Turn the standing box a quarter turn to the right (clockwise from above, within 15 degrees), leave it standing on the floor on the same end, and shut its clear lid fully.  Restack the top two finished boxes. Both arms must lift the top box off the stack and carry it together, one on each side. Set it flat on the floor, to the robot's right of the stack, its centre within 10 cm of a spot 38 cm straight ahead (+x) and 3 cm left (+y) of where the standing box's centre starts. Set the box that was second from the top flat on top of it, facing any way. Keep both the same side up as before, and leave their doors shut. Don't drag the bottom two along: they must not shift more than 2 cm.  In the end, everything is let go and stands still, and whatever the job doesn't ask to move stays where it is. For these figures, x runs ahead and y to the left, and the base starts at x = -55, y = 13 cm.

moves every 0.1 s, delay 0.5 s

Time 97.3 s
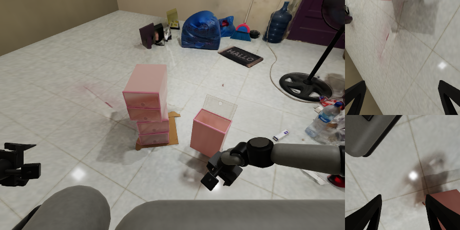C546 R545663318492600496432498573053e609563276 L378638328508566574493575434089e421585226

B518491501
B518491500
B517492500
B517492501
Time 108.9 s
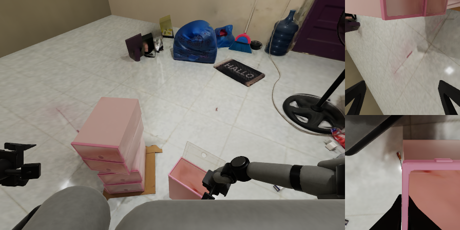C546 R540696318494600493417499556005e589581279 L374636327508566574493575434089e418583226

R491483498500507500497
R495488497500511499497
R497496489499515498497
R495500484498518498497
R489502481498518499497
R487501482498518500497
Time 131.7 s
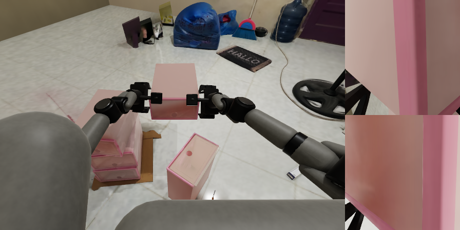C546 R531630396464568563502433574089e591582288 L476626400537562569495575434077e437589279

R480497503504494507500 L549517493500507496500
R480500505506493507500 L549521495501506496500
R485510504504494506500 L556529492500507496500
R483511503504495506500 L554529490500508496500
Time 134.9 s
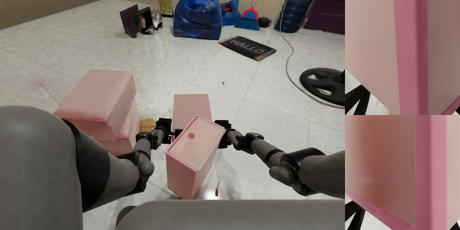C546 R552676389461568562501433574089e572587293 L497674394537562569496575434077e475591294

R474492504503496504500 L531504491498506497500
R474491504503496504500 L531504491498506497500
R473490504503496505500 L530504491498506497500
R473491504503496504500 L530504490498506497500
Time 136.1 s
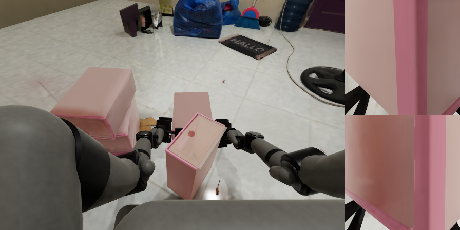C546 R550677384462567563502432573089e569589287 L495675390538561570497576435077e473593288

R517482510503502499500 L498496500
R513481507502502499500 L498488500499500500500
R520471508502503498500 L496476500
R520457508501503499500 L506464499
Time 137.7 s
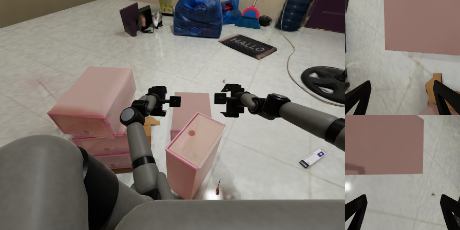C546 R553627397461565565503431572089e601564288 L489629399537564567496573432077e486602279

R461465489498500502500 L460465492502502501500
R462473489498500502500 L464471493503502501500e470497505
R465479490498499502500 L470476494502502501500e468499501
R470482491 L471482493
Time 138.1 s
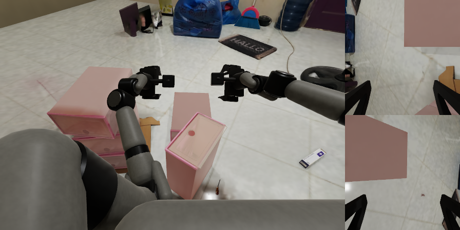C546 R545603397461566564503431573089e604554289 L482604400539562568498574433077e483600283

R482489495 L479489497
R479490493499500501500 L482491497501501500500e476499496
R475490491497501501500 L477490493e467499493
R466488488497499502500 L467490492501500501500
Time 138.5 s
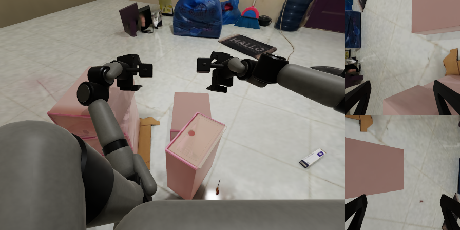C546 R530591393459567562505434575089e602550292 L466591396540561569496576435077e475598286

R476488493e491505507 L478495496
R478492492 L481498495e472497492
R474496490 L476498492e463495488
R467493488501501500500 L465497490
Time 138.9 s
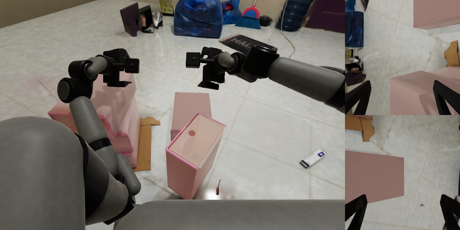C546 R522586390460568561506435576089e599549295 L457585393541560569495577436077e466597285

R475493491 L477501494
R476492494 L479502494499501500500e472492489
R475496493 L476502491e465489485
R466498488501501500500 L463503489
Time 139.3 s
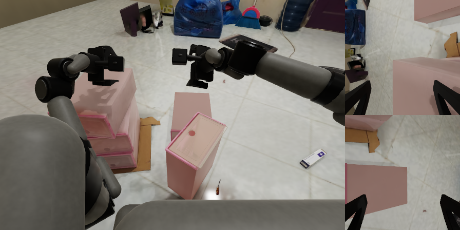C546 R511583386458569559506437578089e595550298 L447581390541559569494578437077e455596283

R478497494 L476503493
R479496495 L479504493e478491488
R476499494502503500500 L475504490e473487485
R466500487 L464507488499500500500
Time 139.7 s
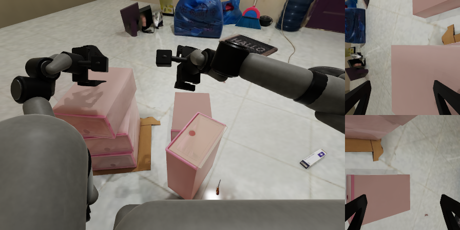C546 R500582381458569559506437578089e589551302 L437580386541560569494577437077e444593279

R477498492 L477505493
R479498495 L477503493e483488491
R477500494 L473501490e479484489
R466500487 L464505488500500501500
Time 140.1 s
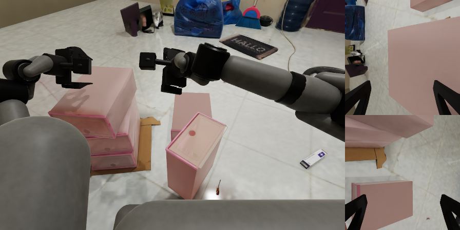C546 R490582377459569559507438578089e581553305 L426580383541560569494577437077e435590274

R477497492 L478505492
R478497494 L477502493
R478501494501503499500 L474501491e484482495
R471501489 L467502490e482479495
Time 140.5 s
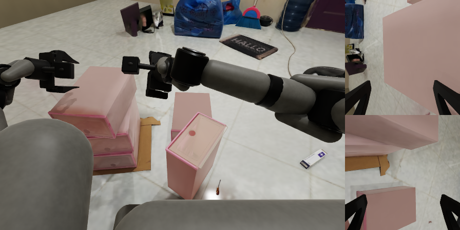C546 R479582373459569559507438578089e573554308 L415580378542560568494577437077e427585270

R475498491 L477500492500500500500
R483499496 L483504494
R488501497 L486504496
R490502497 L487502497
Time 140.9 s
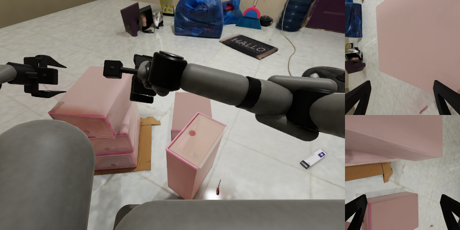C546 R469583368459569559507438578089e564556310 L405582374542560568493577437077e422580268

R490501497 L490501498e493487500
R493501499 L492501498e493488499
R496501500 L492501498
R496501501 L492503498
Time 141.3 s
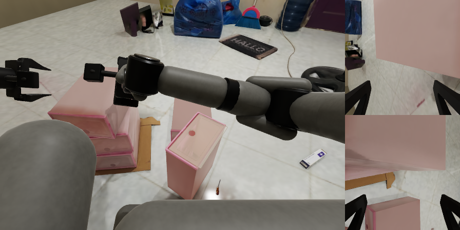C546 R459582364459569559507437578089e554556311 L395582370542560568493577437077e417574267

R495502500 L493504498
R495502499 L494501498501501499500
R497501500 L495499499
R500501502 L497501501
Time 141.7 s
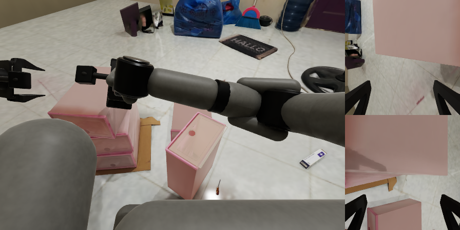C546 R455582362459569559507437578089e550556311 L392581369542560568492577436077e415570267

R502501503 L499501501
R502501503 L500503501
R502501503 L500503500
R502501503 L500503500
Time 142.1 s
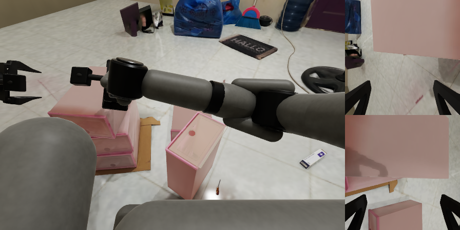C546 R452582361459569559507438578089e548556311 L389582368543560568492577437077e414568267

R502501503 L500502501
R502501503
R502501502 L500503500
R501501501 L500503500
L500502501
R501501501
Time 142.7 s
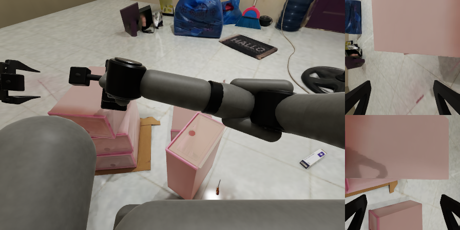C546 R452582361459569559507437578089e548556311 L389582368543560568492577437077e414568268

L500502501
L500503500
L500503500
L500502501
hold
L500502501
L500503500
L500503500
L500502501
L500502501
L500502501
L500503500
L500503500
L500502501
R500514500499501500500 L500514501
R499527499498501501500 L500528500
R498538497497500500500 L500538500
R497539496496499501500 L503541501
R496536497497499501500 L504542501
R497523497 L503524502
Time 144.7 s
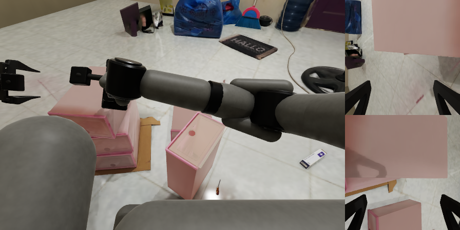C546 R453582362460568561508437577089e547557310 L389582368543560568492577437077e414568268

R496524496498499501500 L503523502
R495528497498499502500 L503528503
R496537496496500501500 L505538502501501499500
R495530497 L510529502
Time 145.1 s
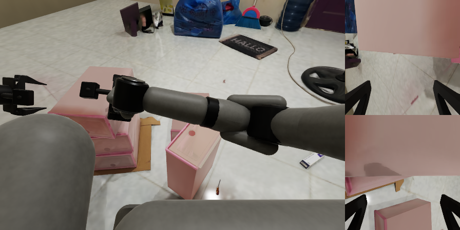C546 R454595362461571559510440579089e547564308 L388593367542561567491577436077e416569269

R490516499 L510512503
R483501497501497502500 L511501504
R480494495501496502500 L514503501e499525476
R480491494501496502500 L518512496499502498500e498517479
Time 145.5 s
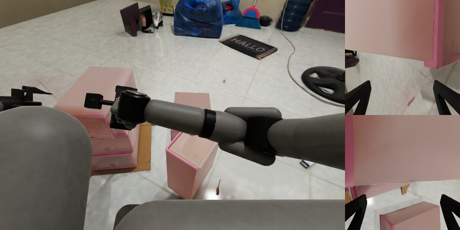C546 R453608362460572557511442581089e547570305 L388607367542561568491577437077e417568274

R480491493500496503500 L516515493497503499500e499509489
R479489492500495504500 L512508496498504500500
R477486491500494504500 L516508497499505500500
R477485490500494504500 L516510497499505499500
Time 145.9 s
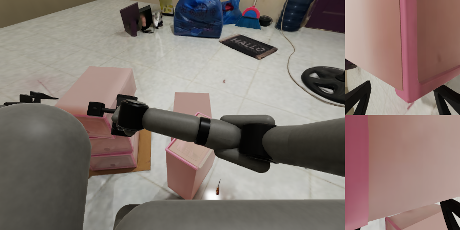C546 R450614361460573555510444582089e544572304 L391610368542559569491579439077e419569275

R476484488500494505500 L518510497499505499500
R477473488500494505500 L518501497498505499500
R477462488500494505500 L518491497498505500500
R476453488501493505500 L516483498499505500500
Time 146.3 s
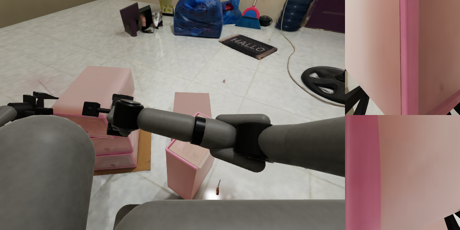C546 R448613361460573555510443582089e542572304 L393610368543558569492579439077e418573270

R474451488501493506500 L516480499500505500500
R475463488501493506500 L516492499500505500500
R476475487501493506500 L517504499499505500500
R476480487501493505500 L517511498499505499500
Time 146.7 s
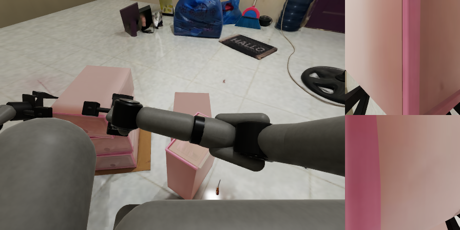C546 R448612361461574555509444582089e542571304 L393608367543559569492578438077e417574268

R476480488501494505500 L517511499499506500500
R476479488501494506500 L517510499499506500500
R476479488501494506500 L517510499499505499500
R476479488501493506500 L516510498499505499500
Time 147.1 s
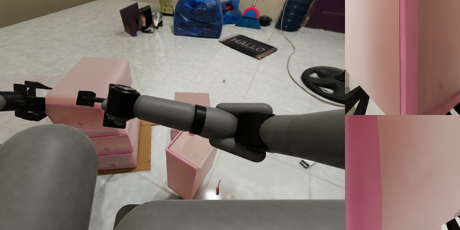C546 R448604361461574555510444582089e542567306 L393599367542558569492579439077e416573264

R476479488501493506500 L517510498499505500500
R486479493501493506500 L528510503499505500500
R497479499501493506500 L540508508499505500500
R504479503501492505500 L549507512500505499500
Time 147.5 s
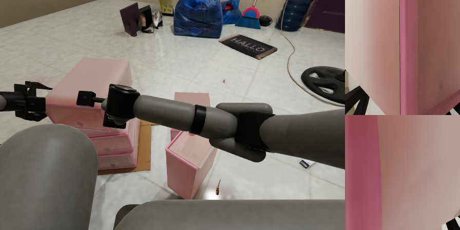C546 R448604361461574555510444582089e542567306 L393599367543559569492578438077e416573264

R507480504502492505500 L552509511500505498500
R506479504502492506500 L553509511500506498500
R494479498501492506500 L540508506500506499500
R494478499502493505500 L542508507499506499500
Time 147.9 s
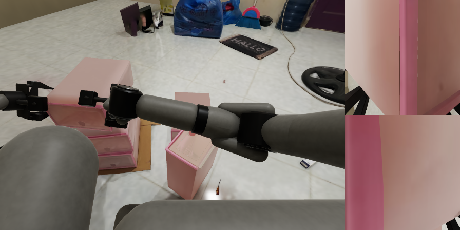C546 R450604362461574555510444582089e544567306 L396599368542559569492578438077e416575263

R499477502502492506500 L548509509499505498500
R507478506502492505500 L557508511500506498500
R495479500502493505500 L545509505500506498500
R494478500502493505500 L545508506500506498500
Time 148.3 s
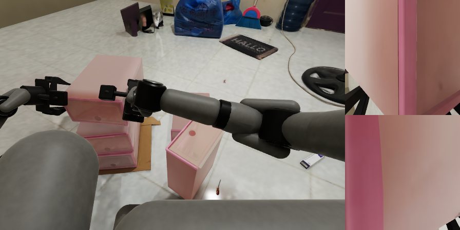C546 R463604368461574554509445583089e555566307 L408598374542559569492578438077e419581261

R497475502502491507500 L550507509499505498500e507508502
R506476507503492506500 L560505511500506498500e508508504
R493476502504493505500 L547504506501507498500
R491474502503492505500 L546503506501507497500
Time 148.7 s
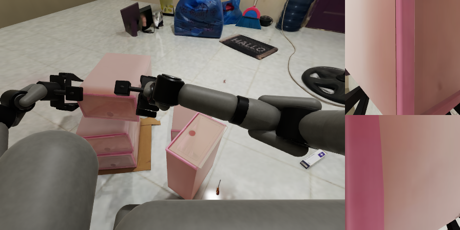C546 R473604373461575554509445583089e564564307 L418598378541559569492578438077e422584262

R496473504503491506500 L552504509500506497500
R505474508503492506500 L562503510500507497500
R492475502504493506500 L549502504501507498500
R490476501504493506500 L549503504501507498500
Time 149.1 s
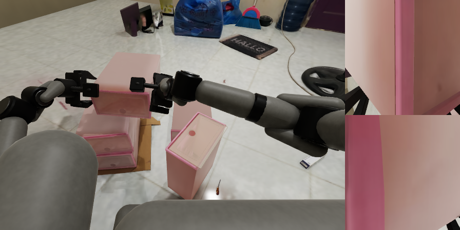C546 R483604377460575553509446584090e572563306 L428598382541560569493578437077e424586263

R494475504504492506500 L554506507500506497500
R503478507503492506500 L564506508500507497500
R490477502503492506500 L552504502501507497500
R490479501503492506500 L552505501501508497500
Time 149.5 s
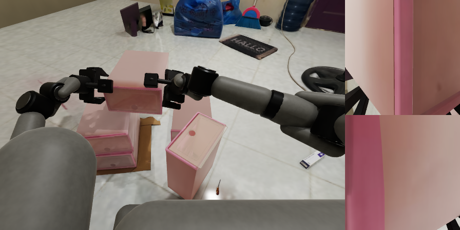C546 R493603382460575552508446584090e579561304 L438598387541560569493578437077e427588265

R494480503503492506500 L557508503500507497500
R503483505503492505500 L567509504500508496500
R489480501503492506500 L554506500500508496500
R488481500503492506500 L553507499500507497500
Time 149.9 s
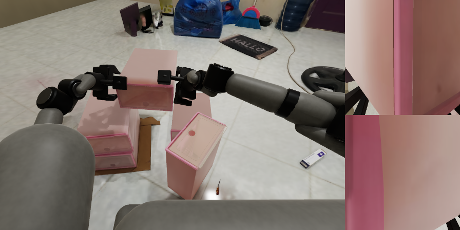C546 R503603387459575552508446584090e585559302 L448598391539559570493578438077e430589269

R493483501503492506500 L558510500500507497500
R502488503503492505500 L569512500500508496500e516506510
R488484500503492506500 L553510497499508497500e510504507
R485486499503492506500 L552512496499508497500
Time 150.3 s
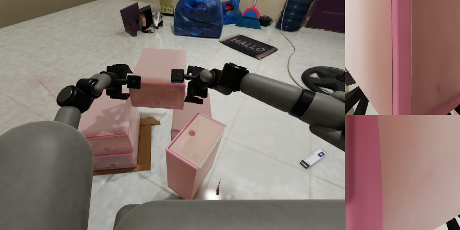C546 R513605390459575552507446584090e590558299 L458600395540559570494578438077e434591272

R489488499503491507500 L556516498500507497500
R498494500503492506500 L567520497499507496500
R485489497502492506500 L553514494499507496500
R481490498503492506500 L550515493499507496500
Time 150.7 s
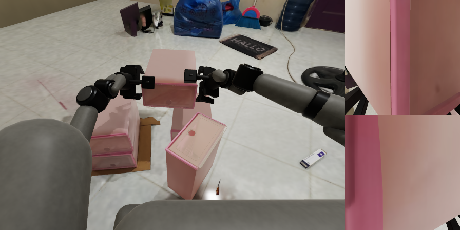C546 R524607394459575552507446584090e595558297 L469602397539559571494578438077e438592274

R483494499504491507500 L553520494500507497500
R492503498503492506500 L563527492499508497500
R480495497503492506500 L551519491499507496500
R472496496504491506500 L543521489499507496500
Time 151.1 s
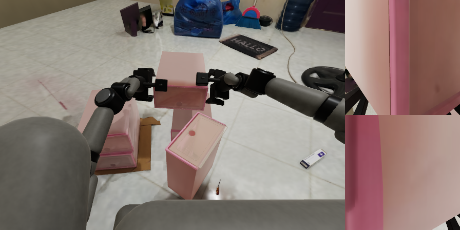C546 R533611395459575552507445583090e598558294 L478606399539559571494578438077e442594276

R470503495505491507500 L541527488500507497500
R473514493503492507500 L545538484499507497500
R469519491502492507500 L541543480498507497500
R464515492503492507500 L537538481499507497500e507505497
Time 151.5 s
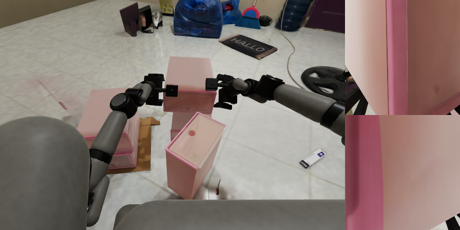C546 R543618396459575552507446584090e600560292 L488614400540559571494578438077e447595278

R461507494504493507500 L533530484499507497500e505503499
R460499496504492507500 L531522485499507498500
R460496499504492507500 L528517488500507498500
R462495500504493507500 L529516490500507498500
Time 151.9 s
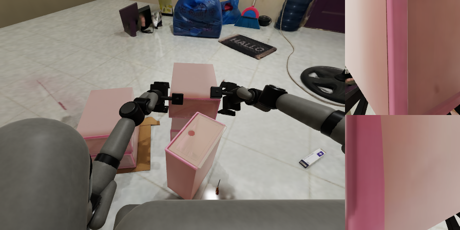C546 R548628395458575552506445584090e600563290 L493624399540558571495579438077e450597277

R463494499503494507500 L529515490500506497500
R464488501503494507500 L530507491500506497500
R464486502504493506500 L529506492500506497500
R466488502504493506500 L528507492500506497500
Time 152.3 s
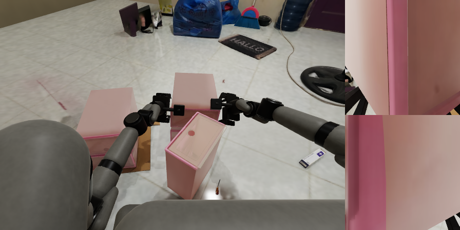C546 R549638392459575552506445584090e598568289 L494635397540559570495578438077e451598276

R466490501503494506500 L528508492500506498500
R466492500502494506500 L527508492500506498500
R467492501503494506500 L526508492500506498500
R467492500503494506500 L526507493500506497500
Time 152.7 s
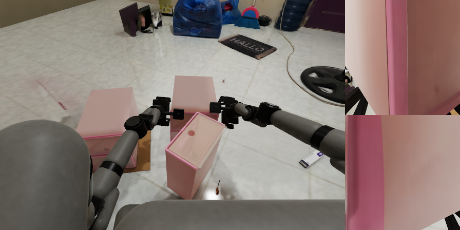C546 R549642392458575552506445584090e596570289 L494639396540559571495578438077e451598276

R467489500502494506500 L526505493499505498500
R467487500502494506500 L525504492499505498500
R466487499502494506500 L525505491499505498500
R467487499502494506500 L525505491499505498500
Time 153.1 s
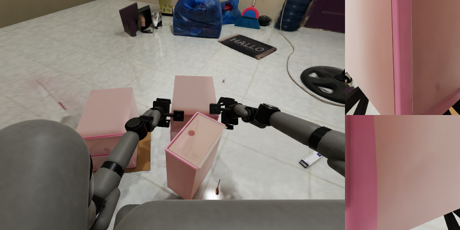C546 R549644392458574552506445583090e596571290 L494641396540558571495578438077e452598277

R467487499502494506500 L525504491499505498500
R466487499502494506500 L525504491499505498500
R466487500502494506500 L525505491499505498500
R467487500502494506500 L524506491499505498500
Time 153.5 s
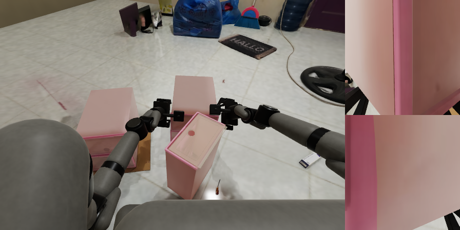C546 R549645392458574553506444583090e595571290 L494642397541558571495579439077e452598277

R467487499502494506500 L525505491499505498500
R477489499502495504500 L516505494499504499500
R488491499502496503500 L507505496499503499500
R498493499501498502500 L499506498498501500500
R507495499501500501500 L491506500498499500500
R512480501 L487488503
R516466502500500500500 L485471505500499501500
R514450505 L488451507
R511440507 L492443508
R507446506 L494451506
R507459503 L494461506
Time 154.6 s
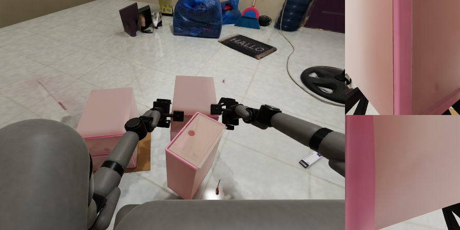C546 R550644392457573553506444583090e596571289 L494642396542558570495578438077e452598277

R504475500 L496477503
R503484500 L498485502e493494504
R500492500 L499493501e494496503
R499495500 L500498501
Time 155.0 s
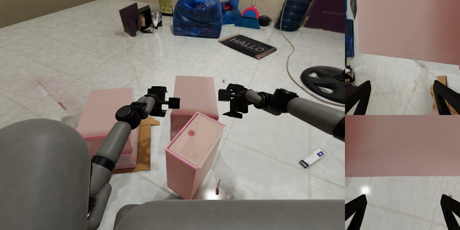C546 R555623394457572554507443582090e604561287 L490623398541559570495578437077e447596276

R499496500 L504501500
R499497499 L503502500
R499497500 L503501500
R499497500 L503501500
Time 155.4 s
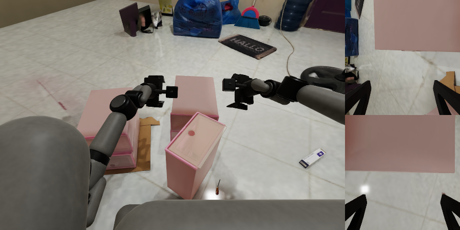C546 R556615394457573553506443582090e606555286 L487614399540559570496578438077e444594277

R499497500 L503501500
R499497500 L503501500
R499497500 L502501500
R499497500
R499497500
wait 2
